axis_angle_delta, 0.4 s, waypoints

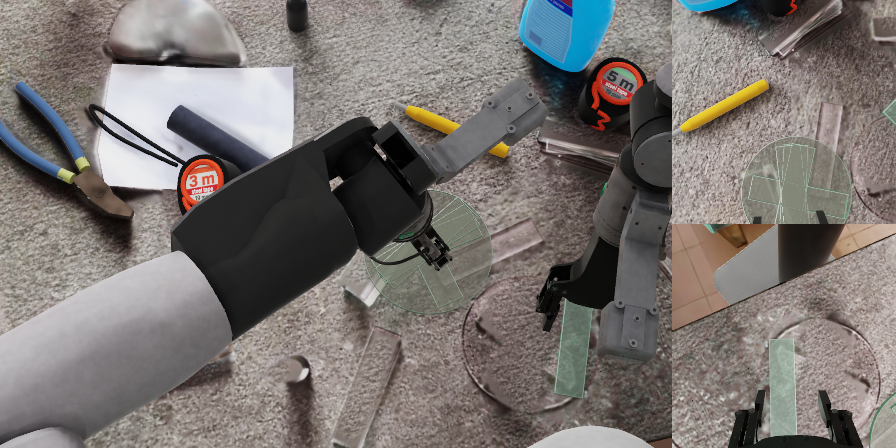R 198 -236 50, -32 30 -90, 66 75 2, 50. L 355 -136 70, 5 -23 -97, -99 -17 -2, 52. Camera 126 80 1050, 27 -14 -95, -47 -88 0

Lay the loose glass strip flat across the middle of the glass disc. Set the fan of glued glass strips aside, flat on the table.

right position: -0.4 -0.6 -0.6; rotation: -0.50 -0.01 0.87 3.5; gripper: 4.8
left position: -0.1 -0.4 -0.8; rotation: 0.60 0.44 -0.67 2.5; gripper: 5.2
